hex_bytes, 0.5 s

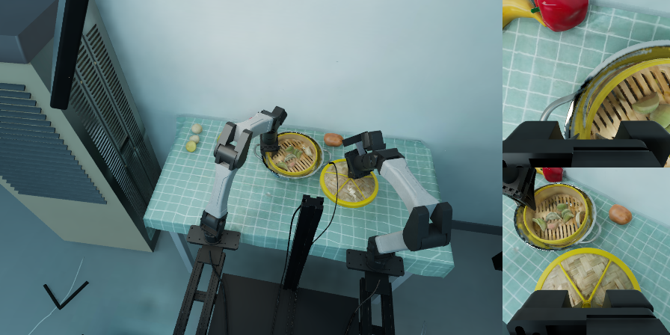R 369 983 702, -23 82 53, 91 0 41, 11. L 66 1090 886, 0 96 29, 100 -1 2, 25. Camera 1155, -1 80 60, 100 1 0

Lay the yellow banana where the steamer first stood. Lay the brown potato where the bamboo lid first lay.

B69646A7283A80A7B9FFF9196FB5457A48648C9AAC
